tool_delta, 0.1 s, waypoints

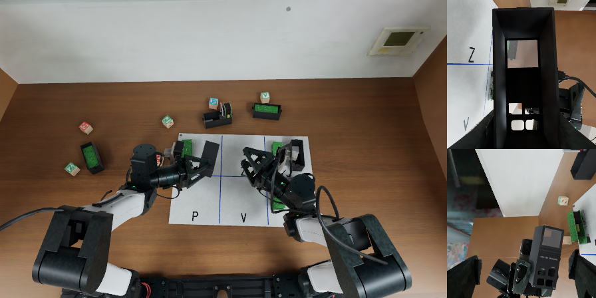R 66 719 336, -72 0 69, -1 100 0, 79. L -48 753 321, 93 24 29, 20 -97 15, 40. Camera 899, 0 89 45, 100 0 0

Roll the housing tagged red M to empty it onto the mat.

R492501492498495500499 L530509503533512536486
